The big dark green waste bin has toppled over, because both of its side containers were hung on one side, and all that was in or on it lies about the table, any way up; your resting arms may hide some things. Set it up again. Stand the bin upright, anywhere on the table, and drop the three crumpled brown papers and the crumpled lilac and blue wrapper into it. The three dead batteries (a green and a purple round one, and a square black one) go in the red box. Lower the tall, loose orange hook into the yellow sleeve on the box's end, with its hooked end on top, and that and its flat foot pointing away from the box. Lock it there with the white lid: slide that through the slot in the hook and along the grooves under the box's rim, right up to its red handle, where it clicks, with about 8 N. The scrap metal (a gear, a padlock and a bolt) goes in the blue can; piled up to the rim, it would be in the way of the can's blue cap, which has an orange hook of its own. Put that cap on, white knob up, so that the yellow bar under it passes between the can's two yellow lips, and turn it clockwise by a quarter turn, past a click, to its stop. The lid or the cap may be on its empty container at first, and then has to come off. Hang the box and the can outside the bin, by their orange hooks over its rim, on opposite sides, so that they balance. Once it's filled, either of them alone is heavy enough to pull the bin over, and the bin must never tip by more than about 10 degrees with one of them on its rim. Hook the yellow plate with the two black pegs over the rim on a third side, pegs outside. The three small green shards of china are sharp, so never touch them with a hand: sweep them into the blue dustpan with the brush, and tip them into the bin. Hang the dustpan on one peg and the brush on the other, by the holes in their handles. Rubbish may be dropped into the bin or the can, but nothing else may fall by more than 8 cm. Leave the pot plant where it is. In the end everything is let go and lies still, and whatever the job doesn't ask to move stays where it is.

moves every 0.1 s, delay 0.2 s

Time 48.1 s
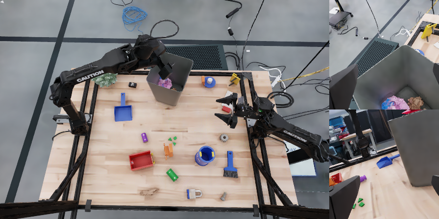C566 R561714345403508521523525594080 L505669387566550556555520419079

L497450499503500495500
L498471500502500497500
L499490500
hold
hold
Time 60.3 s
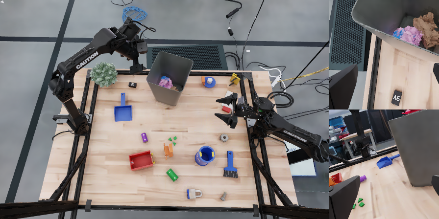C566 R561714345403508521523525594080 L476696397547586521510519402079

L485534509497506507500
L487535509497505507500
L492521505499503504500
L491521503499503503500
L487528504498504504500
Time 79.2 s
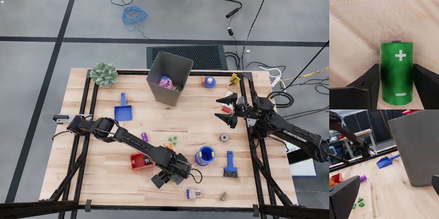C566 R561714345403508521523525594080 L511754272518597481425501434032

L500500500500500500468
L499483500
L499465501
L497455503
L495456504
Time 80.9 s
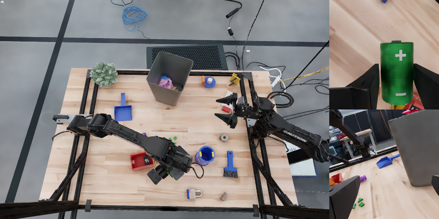C566 R561714345403508521523525594080 L507729275516597481424500435033

L452514518499521510490
L445516519497522511490
L444515518495520510490
L449512516495518509490
L458509513495514507490
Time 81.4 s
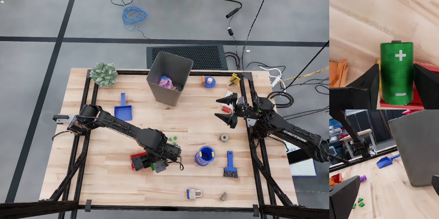C566 R561714345403508521523525594080 L485734284493597476409484462033

L474505507496508504490
L489502502498503501490
hold
hold
hold
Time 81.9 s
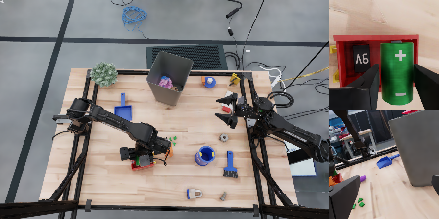C566 R561714345403508521523525594080 L471737288481594471406474479033

hold
L500502500
L500504500
L499506500
L500505501
L500505501
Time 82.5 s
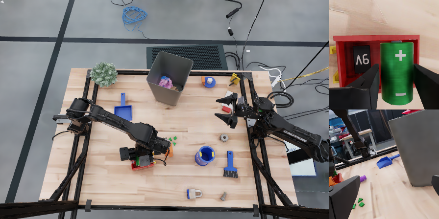C566 R561714345403508521523525594080 L471738288481594471405475479033

L500506500
L500506500
L500506500
L500506501
L500505501
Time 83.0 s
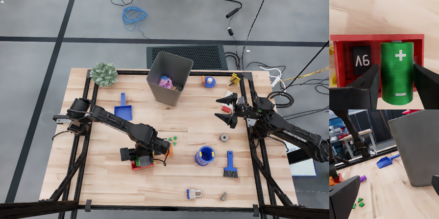C566 R561714345403508521523525594080 L471740288481594471406475479033

L500505500
L500506500
L500504500
hold
hold
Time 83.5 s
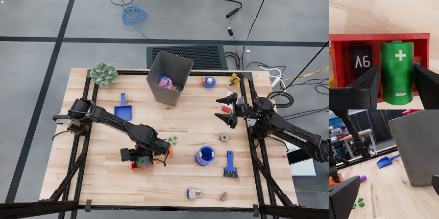C566 R561714345403508521523525594080 L471743288481594471406475479033

hold
L500503501
L500507500
L500509500
L501509500
L501505501
L500504501
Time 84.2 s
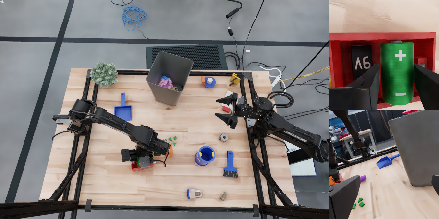C566 R561714345403508521523525594080 L471745288481594471406475479033

L500506500
L500506500
L500506500499499501490
L500505500
L500505500
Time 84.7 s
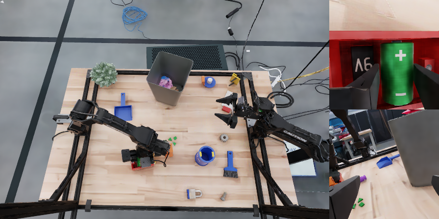C566 R561714345403508521523525594080 L471748288481594471406474479033

L501504501
L500502500
hold
hold
hold
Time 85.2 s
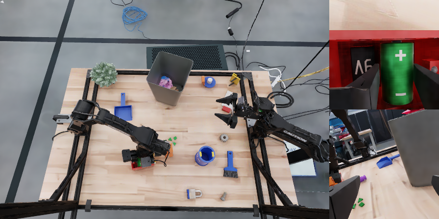C566 R561714345403508521523525594080 L471749288481594470406474479033

L500500500500500500514
L500500500500500499506
L500501500500500500505
hold
hold
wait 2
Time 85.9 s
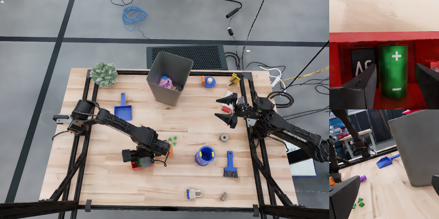C566 R561714345403508521523525594080 L471750288481594470406474479039

L500487502
L501473504
L502466505500500500540
L502467505500500500540
L501480502500500499530
L501494501500500499510
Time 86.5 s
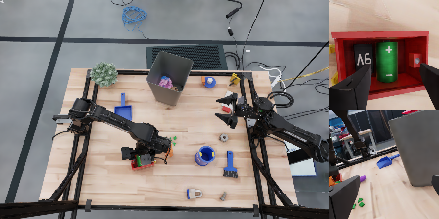C566 R561714345403508521523525594080 L472740290481593470406474478060

hold
hold
hold
L502494514505499498500
L504487527509499495500
L505495535511498493500
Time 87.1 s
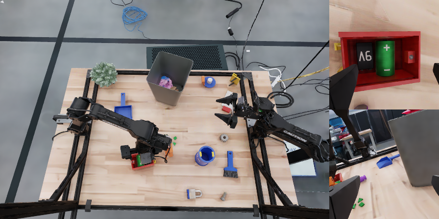C566 R561714345403508521523525594080 L472736291482594470406475478079

L504507535511498493500
L504513533510497494500
L502509523508498496500
L501506518507499497500
L500505517506499497500
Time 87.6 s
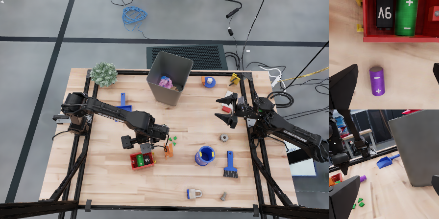C566 R561714345403508521523525594080 L474737306492599487405489472079

L500505517505499497500
L499505514504499498500
L500503511504499498500
L500502509504499499500
L500502508
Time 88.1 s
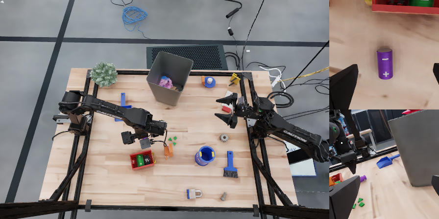C566 R561714345403508521523525594080 L474739314497600495405496470079

L500502506502500499500
L500502505
L500501505502500499500
L500502505
L500501505502499499500
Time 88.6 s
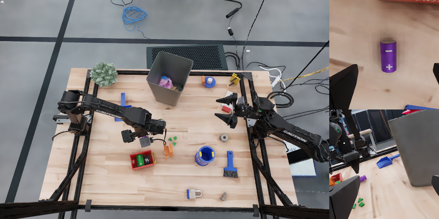C566 R561714345403508521523525594080 L474740317498600499405498469079

L500501502
hold
hold
hold
hold
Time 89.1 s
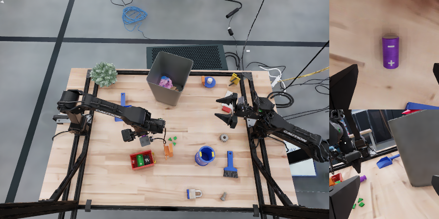C566 R561714345403508521523525594080 L474741319500600501405500469079

L501511501499500500473
L502522503499499500473
L502526502499499500482
L501525500
L501520499
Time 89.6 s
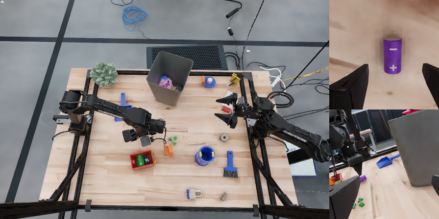C566 R561714345403508521523525594080 L475746319500600500405500468054

L500516500
L500511500
L500509500
L500505500
L499504500
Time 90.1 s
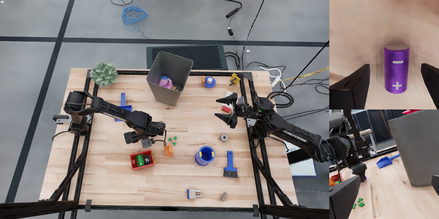C566 R561714345403508521523525594080 L475754319500600500405500467053

L499503500500500500460
L500501500500500500460
L500500500500500500460
L500500500500500500476
L500500500500500500475
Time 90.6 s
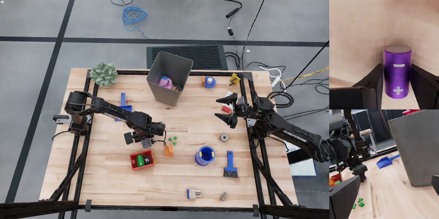C566 R561714345403508521523525594080 L475756319500600500405500467025

L500500500500500500475
L500480500
L499460500
L499448500
L498450500
L500470500
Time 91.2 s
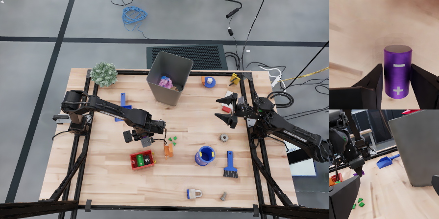C566 R561714345403508521523525594080 L475746319500600500405500467026

L500490500
hold
hold
hold
L503500493
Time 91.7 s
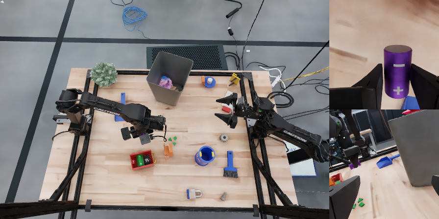C566 R561714345403508521523525594080 L475736319500600500405500468026

L508501472501503501490
L513503448501505501490
L512505434501507500490
L507505436501506500490
L502504455501504500490
L500501481
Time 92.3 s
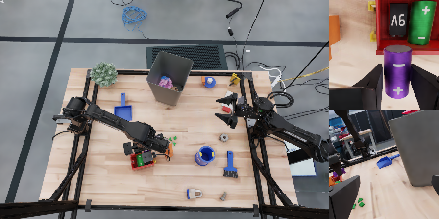C566 R561714345403508521523525594080 L479737298499600501403500475026

L500500497
hold
hold
hold
hold
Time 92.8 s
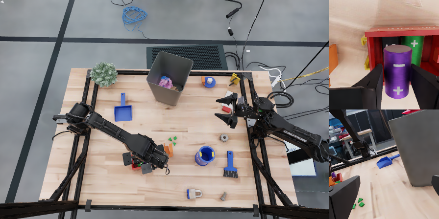C566 R561714345403508521523525594080 L479738291499600502403500477026

hold
L500501500
L500504500
L500506501501500500490
L500506501
L500504501
L500504501
L500504500
L500505500
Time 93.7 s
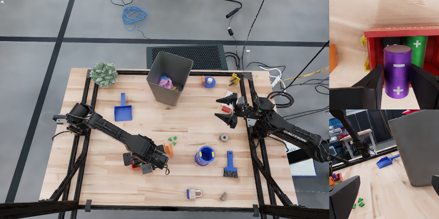C566 R561714345403508521523525594080 L479740291500600503403501477026

L500505500
L500504501
L499504500
L499506500
L500506500
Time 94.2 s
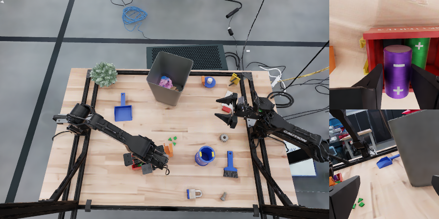C566 R561714345403508521523525594080 L479742291500600503403501477026

L500506500
L500504501
L499504500
L500505500
L499506500
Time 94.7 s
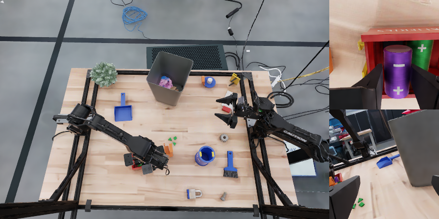C566 R561714345403508521523525594080 L479744291500600503403501477026

L500506501
L500504500
L499502500
hold
hold
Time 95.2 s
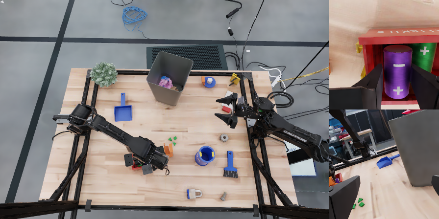C566 R561714345403508521523525594080 L479747291500600504403501477026

hold
hold
L500500500501500500514
L501500500501500500506
L500500500500500500505
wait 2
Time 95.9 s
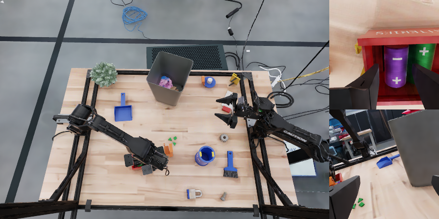C566 R561714345403508521523525594080 L479747291500600504403501477033

hold
hold
L501486500
L499473500
L499465500500500500540
L498466500500500500540
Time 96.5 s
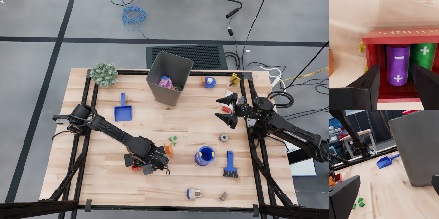C566 R561714345403508521523525594080 L479744291500600504403501477032

L500480500500500500537
L500494500500500500517
L500501501500500500506
hold
hold
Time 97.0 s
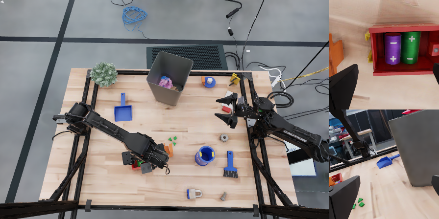C566 R561714345403508521523525594080 L479733291500600504403501477079

hold
hold
R500488500
R500475500
R500481500
R500494500
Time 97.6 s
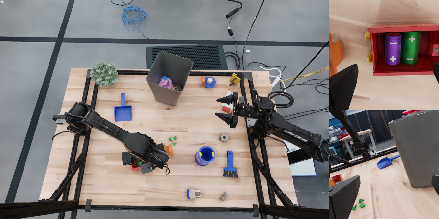C566 R561711345403508521523525594080 L479733291500600504403501477079

hold
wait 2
R499503499499500499500
R497509495495498495500
R495516489490496489500
R495524483486496484500
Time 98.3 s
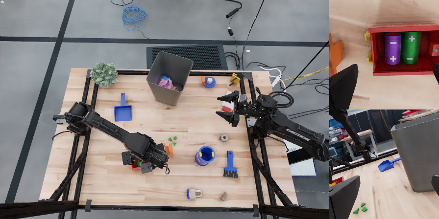C566 R561708344403508521522525594080 L479733291500600504403501477079

R497531476484495479500
R502536472485495474500
R509538468487494470500
R516539466490493467500
R523535470495494466500
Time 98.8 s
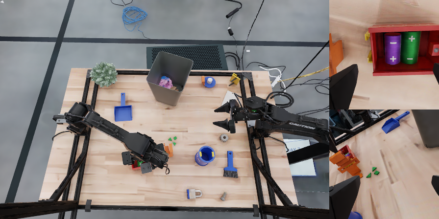C566 R560723333411546506526540588080 L479733291500600504403501477079

R529530474501494466500
R533524480505494468500
R533517486509494472500
R530512492511494477500
R524506496511495482500
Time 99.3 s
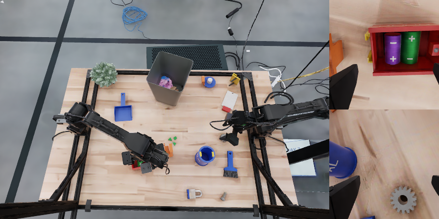C566 R574738320451587497536523590080 L479733291500600504403501477079

R518503499509496487500
R510500500506498492500
R504500500502499497500
hold
hold
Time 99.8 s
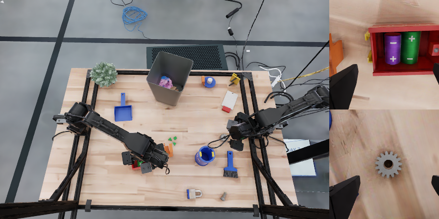C566 R584741318475596509532500595080 L479733291500600504403501477079

hold
hold
R498503496500503500487
R496508493499506500487
R496512496499504500492
R496514500
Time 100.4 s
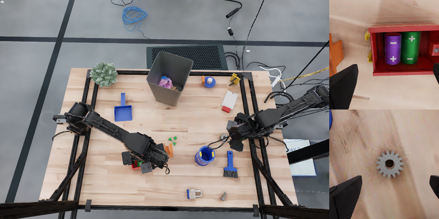C566 R583742317475596509534500594072 L479733291500600504403501477079

R497510501
R497510501
R496512501
R496515501
R497510501
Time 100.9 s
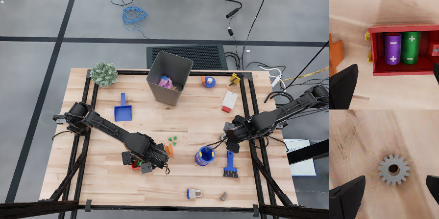C566 R581747317475596509537501593068 L479733291500600504403501477079

R498510501
R498512501
R498511501
R498508501
R499505501
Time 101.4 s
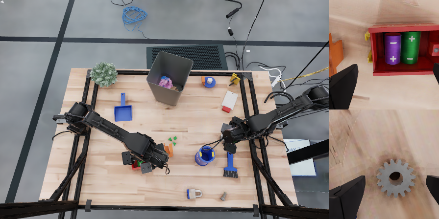C566 R580753318475596509537501593068 L479733291500600504403501477079

R499504500
R499502500500500500460
R500501500500500500460
R500500500500501500460
R501501500501500500460
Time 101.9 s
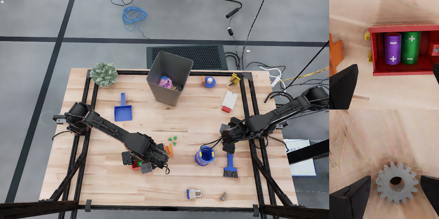C566 R579755318475596509537501593049 L479733291500600504403501477079

R500500500500500500460
R500500501500500500460
R501478501
R502456501
R501443500
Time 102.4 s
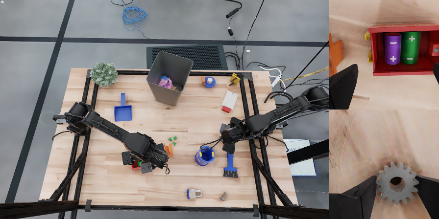C566 R579754318475596509537501593042 L479733291500600504403501477079

R501443500
R500442500
R501443501
R500466501
R500489500
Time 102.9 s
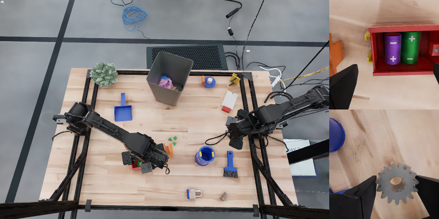C566 R580727318475597509536501593042 L479733291500600504403501477079

hold
hold
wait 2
R496498497500498500490
R485495489500491500490
R471493478500483500490
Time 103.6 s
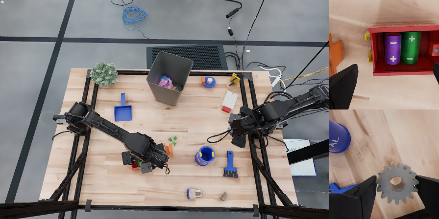C566 R579722318475597509536501593042 L479733291500600504403501477079

R459493467500476500490
R453495460501472501490
R452498457501471502490
R456502459500473502490
R465504465500478502490
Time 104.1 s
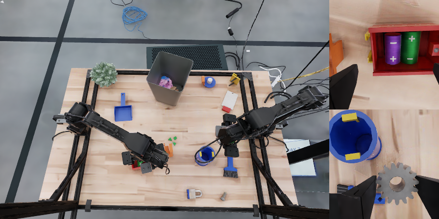C566 R562719304474597500502500600042 L479733291500600504403501477079

R478504477500486501490
R492502489500494500490
R499500498
hold
hold
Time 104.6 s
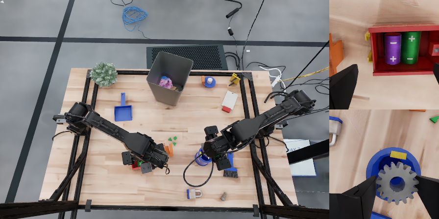C566 R550721292474596493476500597042 L479733291500600504403501477079

hold
R500501499
R499503499
R499504499
R500505499
R500504499
R500505499
R500505499
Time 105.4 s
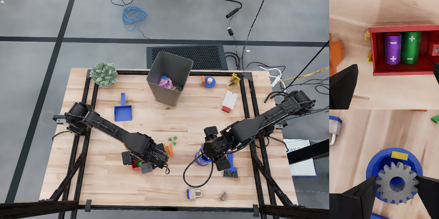C566 R550723292474596493475500597042 L479733291500600504403501477079

R500505499
R500503500
hold
hold
hold
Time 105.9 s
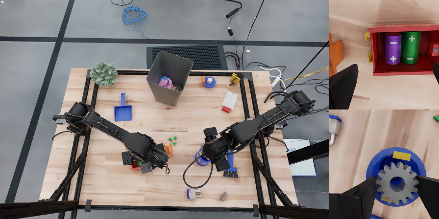C566 R550724291474596493475501597042 L479733291500600504403501477079

hold
hold
R500500500500500501514
R500500500500500501510
R500500500500500500509
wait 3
